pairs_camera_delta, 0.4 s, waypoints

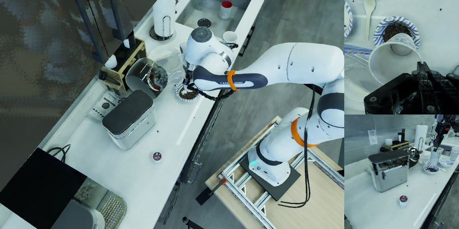R 77 -163 1075, -6 31 95, -41 86 -31, 2. Camera 1105, 0 -46 -89

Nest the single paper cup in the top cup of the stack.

position x=+106 y=-133 z=+24 rotation rx=+0.3 ry=-0.1 rz=+0.1 grip=-2
